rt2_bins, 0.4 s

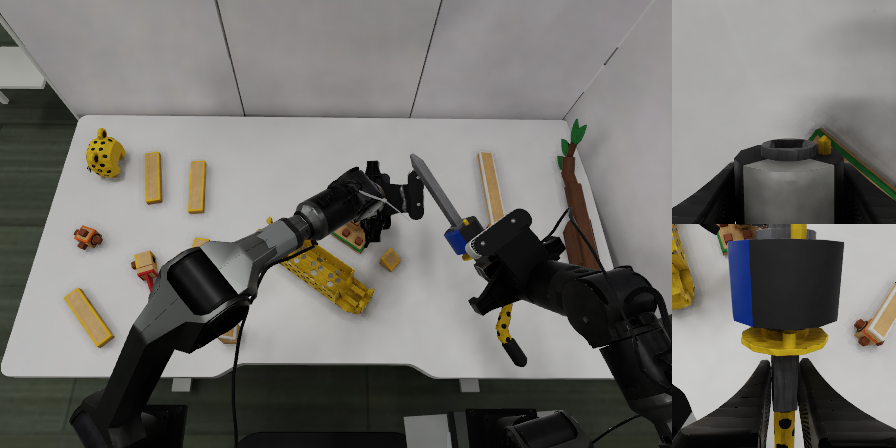R 231 -229 254, 48 21 -85, 59 -79 14, 14. L 409 -94 102, 40 -26 -88, -91 -4 -40, 52. Camera 4 -2 856, 43 -1 -90, 2 -100 2

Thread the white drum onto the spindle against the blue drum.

0 128 128 128 128 128 128 255 159 142 143 121 108 141 226
